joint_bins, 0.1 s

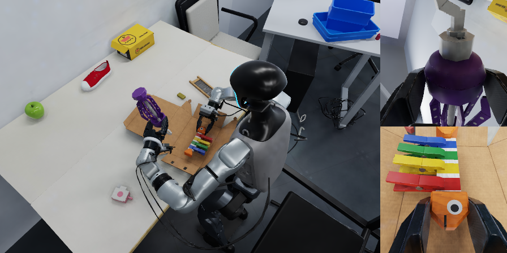R joints -37 -43 37 -2 19 10 65, 220 -19 42, -17 84 -52, 98 20 1, 34. L joints -25 71 -19 0 91 -9 51, 313 131 196, 49 -87 5, 79 42 -44, 57. Camera -145 516 958, 37 -46 -81, -78 -63 0

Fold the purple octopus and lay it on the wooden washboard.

128 128 128 128 128 128 128 62 129 128 129 130 131 133 130 126
